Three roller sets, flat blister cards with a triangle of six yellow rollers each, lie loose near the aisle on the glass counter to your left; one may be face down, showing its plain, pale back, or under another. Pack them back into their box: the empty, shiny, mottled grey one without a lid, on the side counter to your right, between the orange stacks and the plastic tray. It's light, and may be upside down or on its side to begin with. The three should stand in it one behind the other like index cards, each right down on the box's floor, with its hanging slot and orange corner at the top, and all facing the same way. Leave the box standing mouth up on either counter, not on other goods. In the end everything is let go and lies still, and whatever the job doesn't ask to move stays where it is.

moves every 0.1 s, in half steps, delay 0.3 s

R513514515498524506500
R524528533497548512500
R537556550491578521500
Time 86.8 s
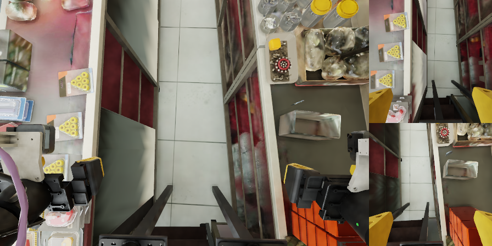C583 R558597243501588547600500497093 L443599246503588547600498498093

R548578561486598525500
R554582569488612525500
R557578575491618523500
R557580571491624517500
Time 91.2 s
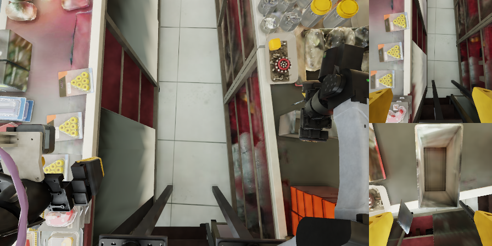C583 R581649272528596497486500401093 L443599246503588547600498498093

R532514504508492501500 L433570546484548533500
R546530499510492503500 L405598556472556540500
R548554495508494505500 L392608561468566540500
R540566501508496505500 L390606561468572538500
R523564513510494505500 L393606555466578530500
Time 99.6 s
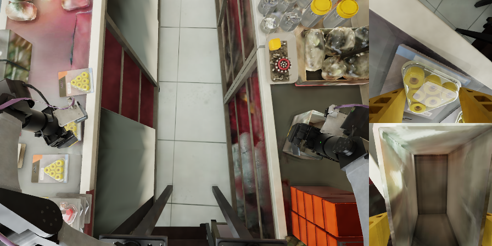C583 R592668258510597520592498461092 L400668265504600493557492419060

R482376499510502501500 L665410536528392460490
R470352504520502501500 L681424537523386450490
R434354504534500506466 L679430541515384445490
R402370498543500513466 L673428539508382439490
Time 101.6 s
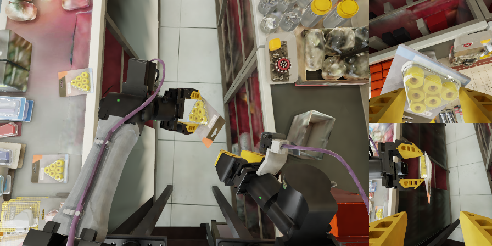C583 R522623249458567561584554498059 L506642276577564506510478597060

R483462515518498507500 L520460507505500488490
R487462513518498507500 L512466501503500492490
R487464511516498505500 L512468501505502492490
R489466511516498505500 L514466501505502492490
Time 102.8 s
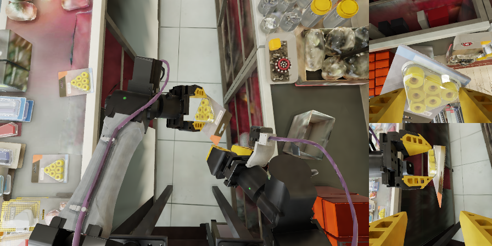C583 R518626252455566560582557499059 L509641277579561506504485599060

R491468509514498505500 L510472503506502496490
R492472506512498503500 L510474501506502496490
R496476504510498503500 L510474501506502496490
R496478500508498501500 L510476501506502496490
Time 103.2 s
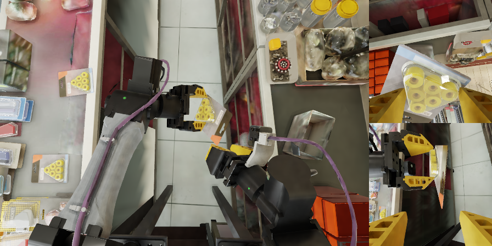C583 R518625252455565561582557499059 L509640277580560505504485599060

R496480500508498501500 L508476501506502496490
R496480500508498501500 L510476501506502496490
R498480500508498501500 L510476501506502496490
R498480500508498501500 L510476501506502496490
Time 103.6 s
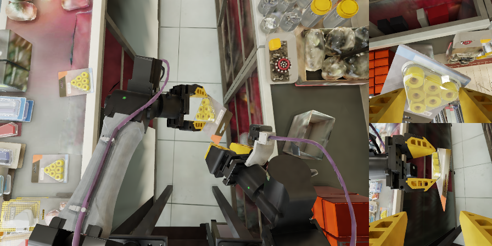C583 R517624253454564562582558501059 L509640277580560506504485599060

R498482498506498502500 L510476501506502496490
R498482498506498502500 L508476501506502496490
R498482498506498502500 L508478501506502496490
R498482498506498502500 L506480502506500496490
R498482498506498502500 L504482502
R498482500506498502500 L504482502
R498486500 L504484500
R498490500 L502484500
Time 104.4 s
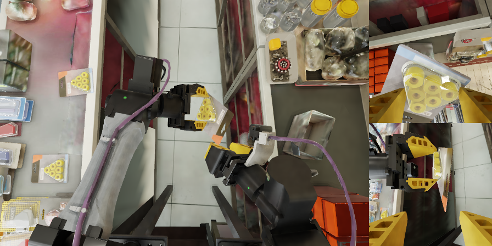C583 R517624253454564562582558501059 L510639277580559505504485599060

R498492502 L502484500
R498492502 L502486498
R498492502 L500486498
R497494508506494506479 L500492500502500500490
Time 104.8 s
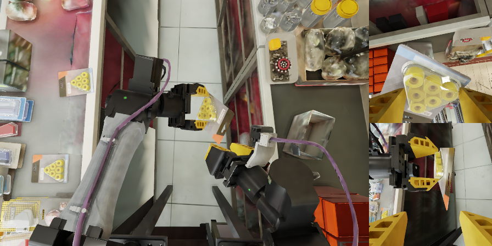C583 R517623253454563563582558502059 L510639278581559506504485599060

R495496514508488507479 L500500500500500500490
R502516526506490508489
R510540535500494508500
R506562538492498504500
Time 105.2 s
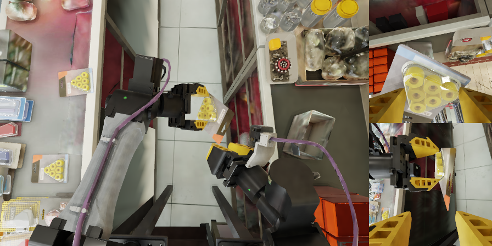C583 R517622253453561563581559503043 L510639278581559506504485599060

R496568534488502501500
R489552523492500500500
R491540515494500500500
R495532508
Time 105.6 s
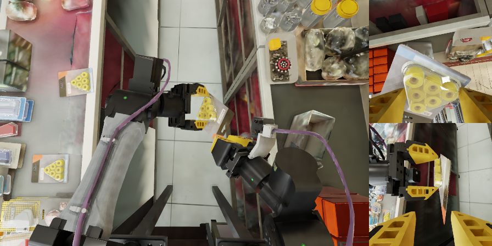C583 R518626258450559563579561504038 L510639278581559506504485599060

R496530504494502498500
R500528502492502499500
R500530500492502499500
R504530500492504497500
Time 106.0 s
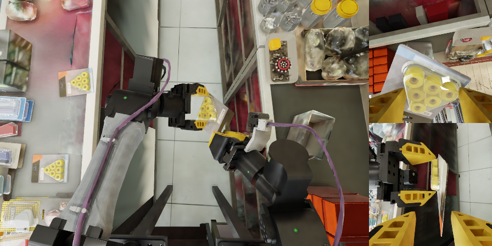C583 R517628260450559563579562505038 L510639278581559506504485599060

R504532500490504497500
R504532500490504497500
R504532500490504497500
R504532500490504497500
R504532500490504497500
R504532500490502497500
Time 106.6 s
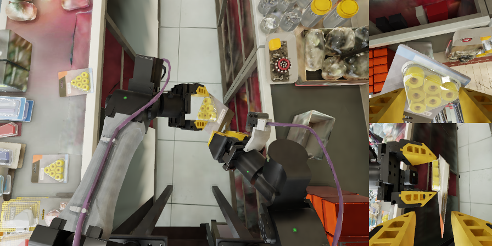C583 R517628261450559563579561505038 L510639278581559506504485599060

R504532500490502497500
R502532500490502499500
R502530500492502499500
R502528500492502499500
R504528500492504499500
R504530500492504499500
R502530500492502499500
R504530498492502497500
R504528500492502497500
R504528500492502499500
R504528500492502499500
R502528498492502499500
R502528498492502497500
R502528498492502497500
R504528500492502499500
R504528500492502499500
R504528500492502499500
R504528500492502499500
R504528500492502497500
R504526498492502499500
R504518498494502498500
R502512498
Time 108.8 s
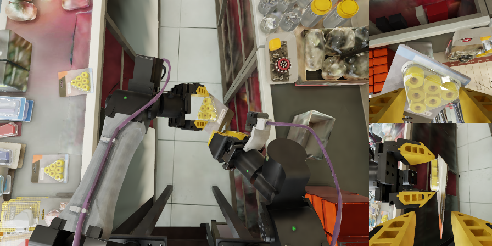C583 R517630261450560563579561504038 L510639278581559506504485599060

R502512500
R504512500
R502506500498502498462
R500500500500500500462
R500500500500500500484
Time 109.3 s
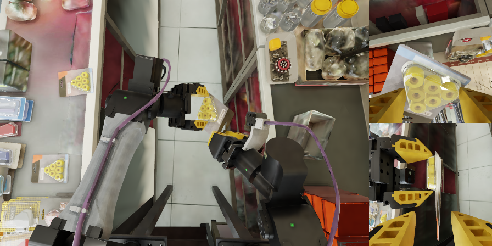C583 R517631261450561562579561503038 L510639278581559506504485599060

R492494499
R492494499
R492494499
R492496499
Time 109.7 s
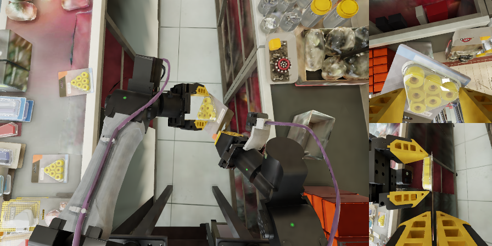C583 R518632261452562562580560502002 L510639278581559506504484599060

R492494499
R494496498
R492496499
R492494499
R494494498
R492494499
R492494499
R492496499
R492496499
R492496499
R492496499
R494494498
R494496498
R494494500
R494494498
R494496498
R494496498
R494494498
R494494498
R494496498
R494496498
R494496498
R494496498
R494496498
R496498500500498502498 L502500500500500500524
R500500500500500500498 L500498500500500500524
L496490496498502500517
L486482493
R503502492498498498498 L467470484496502498500
R503504480494494498498 L448460473494504498500
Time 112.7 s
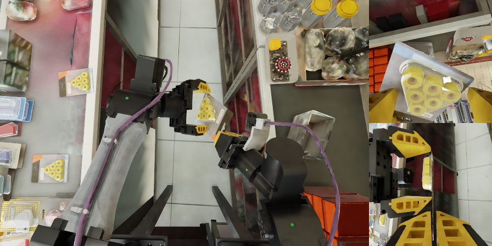C583 R517632260451562562579561502002 L511639277581559505505484599082

R521502459488492495498 L403462480497496514500
R542498441481492491498 L359468493500486530500
R596494440474506474498 L324498475495474548500
R643486449471520458498 L310528448488468563500
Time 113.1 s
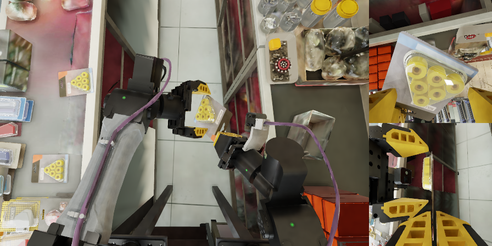C583 R517632260450562560579561503002 L510636275581559503507485599082

R666474462467522448498 L307548422480466571500
R676476461460522440498 L306558410475466576500
R678486457446518441498 L304560414473466578500
R677500451436514444498 L302558414471464578500
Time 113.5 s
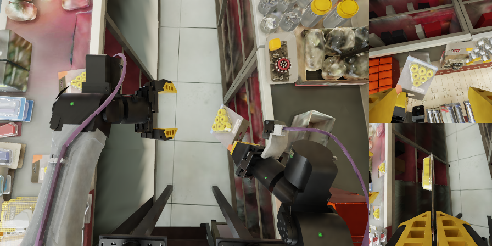C583 R531631254459572556584554492002 L487631274568572515497483598082

R677502443429510450498 L300554414469464576500
R672498437425508455498 L300550414467464576500
R661496452432506464498 L300548414463466574500
R648500465438506472498 L302546410459468575500
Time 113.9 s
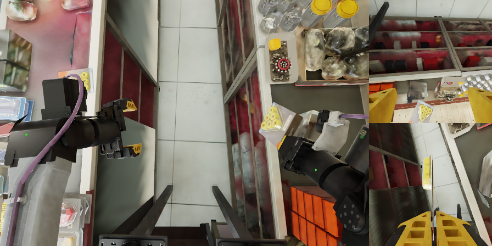C583 R558624256485587546592530474002 L461636264538590519483486598082

R607522473449504483498 L302544408456468573500
R570540474455502491498 L302540406454468573500
R534542464462500498498 L304540406452468569500
R518532461468498500498 L304544408448468567500
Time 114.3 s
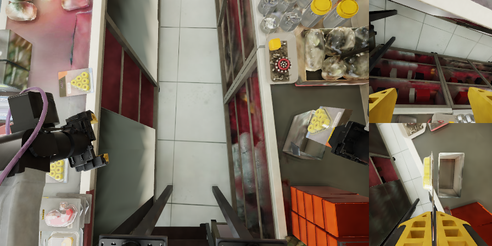C583 R584622258502596527593508464002 L435641257505599515469488594082

R512514463476498498498 L325562421451474555500
R510504463480498497498 L345572432457478547500
R510502463480500497498 L392576439464486530500
R510502463480500497498 L426578440469492520500
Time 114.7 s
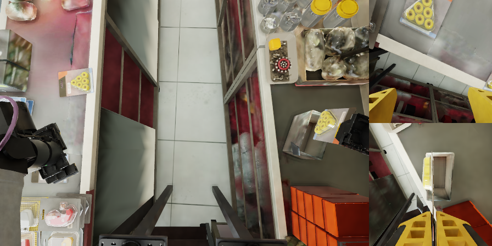C583 R589628259502598517593505463002 L409644248476597499456490589082

R510504465480500497498 L455564447473496512500
R510506465480500497498 L465546454474496508500
R510506465480500497498 L469532460476496507500
R508506465480500497498 L471526460478496507500
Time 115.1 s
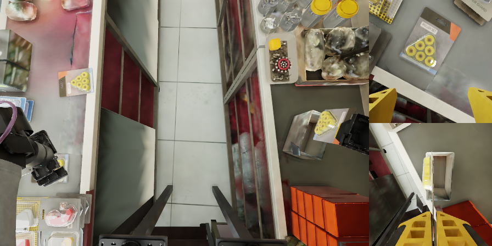C583 R589627259502599517593504464002 L396654243465593488451493587082

R510506465480500497498 L473524460478496505500
R510506463480500497498 L473524458478496505500
R510506463480500497498 L475524455476496505500
R510506465480500497498 L475524457476496505500
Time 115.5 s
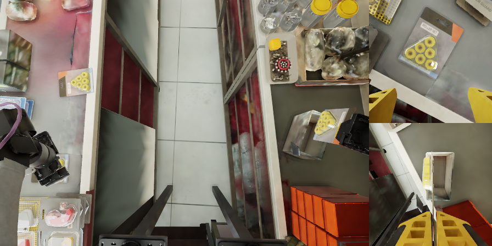C583 R589627259502599517593504464002 L395656242464592487451493587082

R508506465480500497498 L475524457476498505500
R510506465480500497498 L475524457476498505500
R510506463480502497498 L475524457476496505500
R510504463480502497498 L475524455476496505500
R510504465480500497498 L477524455476496505500
R510504465480500497498 L477524455476496503500
R510506465482500497498 L477524457476496503500
R510506463480500497498 L477524457476496503500
R508506463480500497498 L477524457476496503500
R508506463480500497498 L477524457476496503500
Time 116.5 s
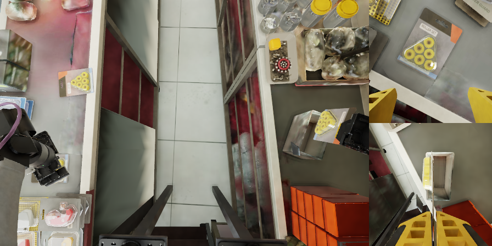C583 R589627259502599517593504464002 L395656243464592487451493587082

R508506463480502497498 L477524457478496505500
R510506463480502497498 L480518461480498503500
R510506463480502497498 L488508469484500503500
R510506463480502497498 L491504479488500503500
R508506463480502497498 L493504478488500503500
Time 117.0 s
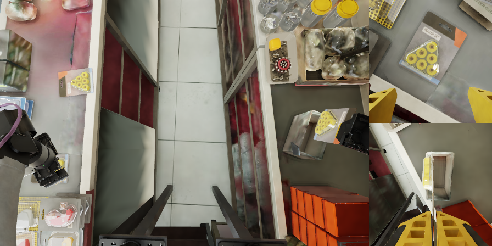C583 R589627259502599517593504464002 L393658240464592483450496586082

R510506463480502497498 L493504480488500503500
R506506468484500499498 L495504480488500503500
R506504472484500499498 L495506480490500503500
R504504472486500499498 L495506480490500503500
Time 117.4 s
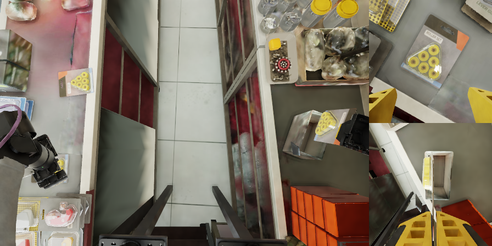C583 R589627259503599516593503464002 L393658240463591482450497586082

R506504472486500499498 L495506480490500503500
R507506455476504500498 L485512485492502504500
R510506441466508498498 L475518490495504508500
R517508445466508498498 L469538480495504508500
R521508457468508498498 L464556470493504508500
R520524469476508500498 L468566464490502507500
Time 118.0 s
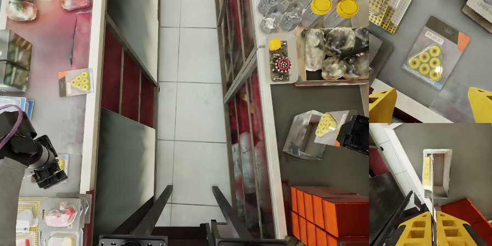C583 R589627258503599513593502464002 L392658239463591481450497587082

R519540477480506499498 L470564466490502505500
R515560481480506501498 L475550480494502504500
R513576487478504501498 L479540487
R512592497480504501498 L485528491
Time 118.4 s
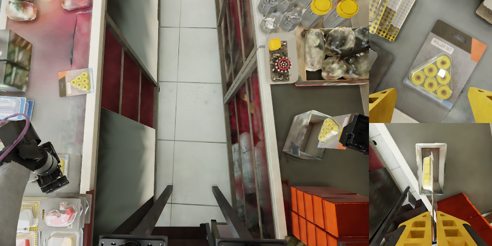C583 R591629256504600506593499462002 L390667233462590478451501587082

R508598501484504497498 L489522491496500504500
R500602496486504497498 L490514493
R493600490488504495498 L490508495
R487594487488502495498 L492506493
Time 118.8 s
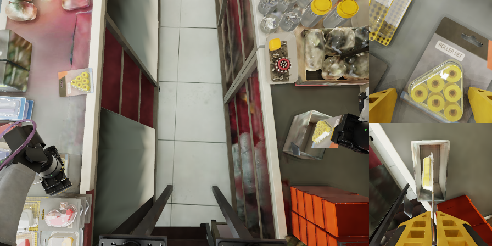C583 R592639257502600501592499462002 L388673231462590477452502587082

R485586483486502495498 L492506493
R491568483486502495498 L494504502500500500467
R497554480486502495498 L499502510504500500467
R499538478486502497498 L499502508504500500481
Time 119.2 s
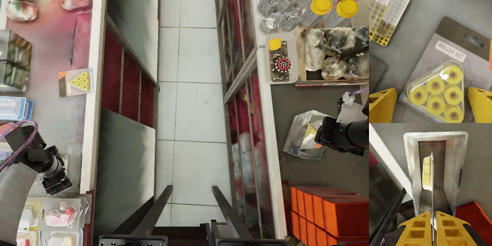C583 R590653257502600499592498461002 L388673231462589477452502587082

R498530472486502497498 L499502508504500498489
R498522472484502497498 L499502508504500498489
R496520470484502499498 L499502508504500498489
R498514472484502499498 L499502508
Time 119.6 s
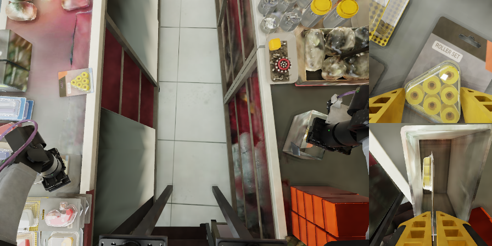C583 R589660258502600498592497461002 L388673231461589477452501588061

R498514472484502499498 L499502508
R495508484492500502498 L499502508
R494502500500500506498 L499502508
R494502498 L499502508
R494502494 L500502506
R495502488494500504498 L500502506
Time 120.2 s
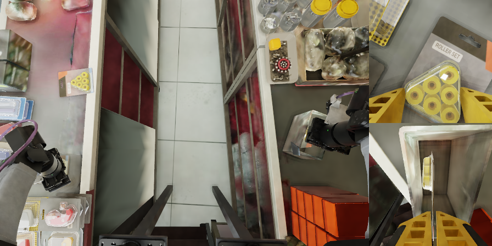C583 R589660258503600499592497461002 L388673231461589477452501588061

R495502486492500502498 L500502504
R495502486492500502498 L500502504
R495502484492500502498 L500502504
R495502484492500502498
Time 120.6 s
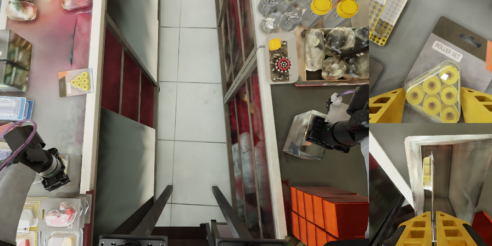C583 R589660259502600501592498461002 L388673232462590478452501588061

R495502484492500502498
R495502484492500502498
R495502484492500502498
R495502484492500502498
R495502486492500502498
R495502486492500502498
R497502488494500502498
R497502490
R500502492
R500502492
R498502492
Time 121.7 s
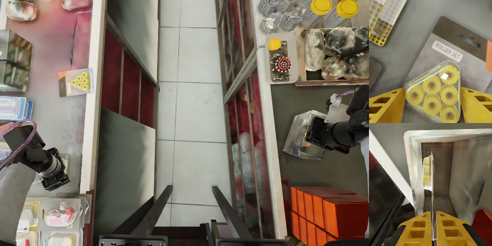C583 R589660259502600500592498461002 L388673232462590478452501588061

R498502492
R500502492
R500502492
R498502492
R498502492
R500502492
R500502492
R500500496498500500514 L506486494496500498490
R500500500500500500511 L509470489494500494490
R493490486494500502508 L511438487494500494490
R484478475488502505500 L515410479490502495490
R478458471486502507500 L526386498500516494490
R476438473488500507500 L533368522512532495490
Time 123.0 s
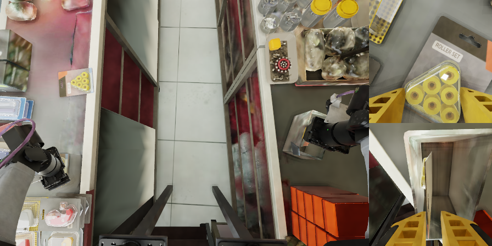C583 R589660259502600500592498461013 L388673233464591480452500588061

R467420490499494512540 L567378542528556496490
R454410503509488517540 L600404554536578498490
R438416498516482525526 L629430552536594498490
R423424489520478529506 L635446552536600500490
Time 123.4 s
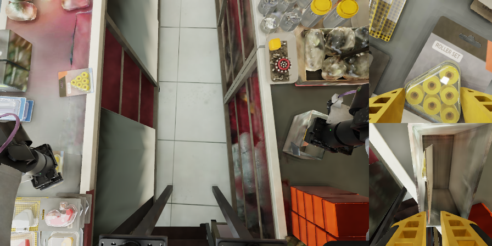C583 R587656257499600496592499461022 L390662237467593487458498591061

R417428483522474533500 L630446560540602505490
R415432483524472533500 L624442564547602511490
R415438485526472532500 L624438566553602515490
R417442489528472532500 L623436568557602518490
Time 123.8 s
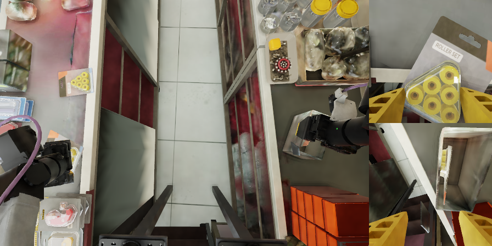C583 R581647259490599503594511468057 L411653245473595517499482598061

R419440493530472530500 L623432570560602522490
R424438499532470528500 L623428572564602526490
R424436499534470528500 L623422570570602530490
R424436501536470528500 L623418568576600531490
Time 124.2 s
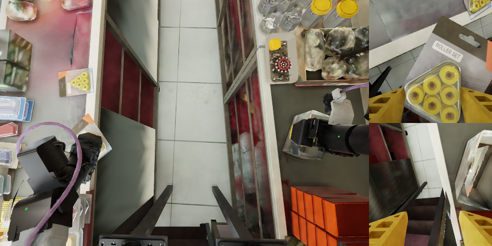C583 R571639259476596514595527481057 L431648252489588546545463581061

R424436499536470528500 L624420566578598531490
R426436503538470526500 L627420568582596531490
R424436501540470526500 L628416564586594533490
R424434501540470526500 L628416560590592532490
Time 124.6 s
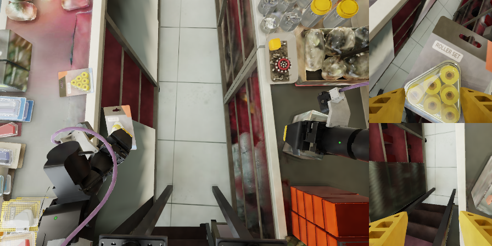C583 R563631261463590524592539497057 L451644260512574566579453539061

R424432501542470525500 L628410560596590532490
R424430501544470527500 L628400558602588532490
R422432499544470527500 L628398554608586529490
R424430499544470527500 L629396546610584529490
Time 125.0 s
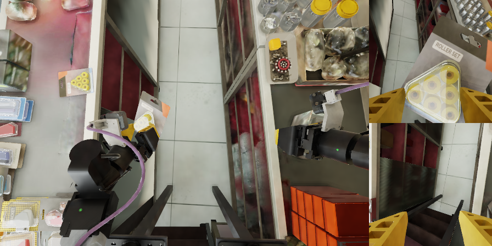C583 R553624261450581531586548514057 L471640268539555574589458484061

R426432505546472525500 L627394544614582525490
R431434510546476523500 L627388542618580523490
R433456518539482518500 L617398541609570517490
R436470526533488512500 L606414535597560512490
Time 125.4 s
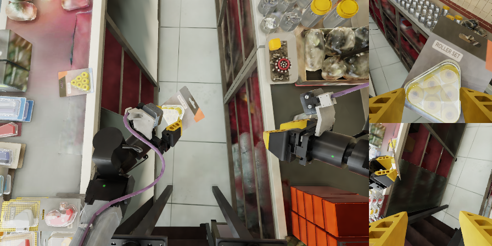C583 R543617261437569535578554532057 L489638275565537567575480437061

R439490522523490509500 L576426523573542507490
R443502516515492509500 L549436515554526503490
R458498509512496507500 L524438504540514500490
R472490502510498507500 L514444501532508498490
